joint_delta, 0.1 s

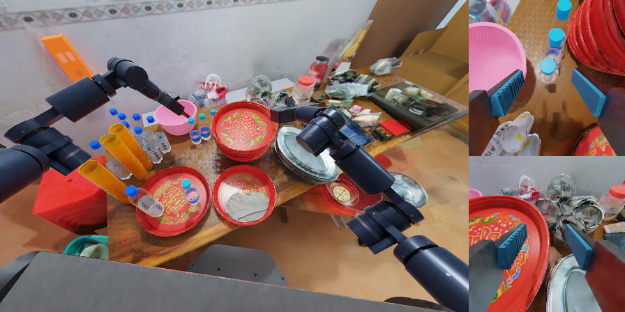R joints 151 -99 40 63 9 -58 -146, 763 -114 285, 81 31 -50, 37 -93 2, 45. L joints -152 -72 144 -62 -55 66 1, 753 332 230, 44 -29 -85, -55 -83 0, 57. Torso joints 555. Base. Head 7 53. Camera 154 11 715, 60 7 -79, 12 -99 0

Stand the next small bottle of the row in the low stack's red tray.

R500500500500500500500499 L499491500520502490506499 B500500500 E500500
